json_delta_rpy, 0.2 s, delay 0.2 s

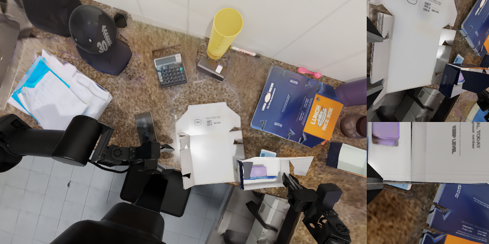R 257 -503 98, 47 18 -86, 34 -94 -1, 2. L 200 -48 137, 5 -78 -63, -88 -33 34, 59. Camera 337 -51 724, 1 0 -100, 29 -96 0

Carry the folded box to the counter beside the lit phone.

{"right": {"position": {"x": -4.9, "y": -30.3, "z": -0.6}, "rotation": {"roll": -0.2, "pitch": 0.1, "yaw": -1.5}, "grip": 0.00}, "left": {"grip": 0.56}}
